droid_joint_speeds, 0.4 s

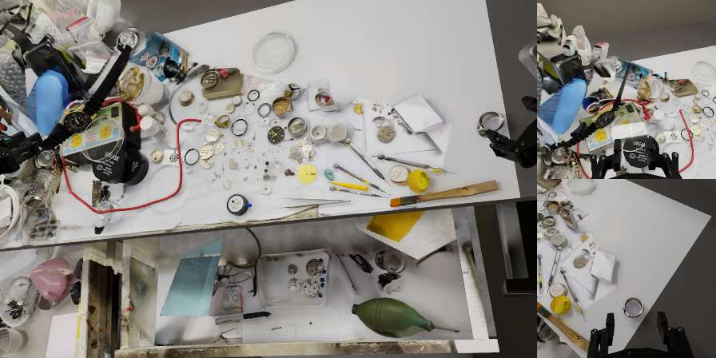R joints -57 42 33 -117 35 20 30, 302 -379 80, 69 32 -65, 42 -91 0, 52. L joints -70 83 81 -111 -89 31 1, 488 260 197, 65 -40 -64, -46 -88 7, 29. Camera 73 -236 702, 39 25 -89, -22 -91 -36

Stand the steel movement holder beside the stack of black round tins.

[0.27, 0.07, -0.36, 0.18, -0.06, -0.06, -0.14, 0.27, 0.00, 0.00, 0.00, 0.00, 0.00, 0.00, 0.00, 0.57]
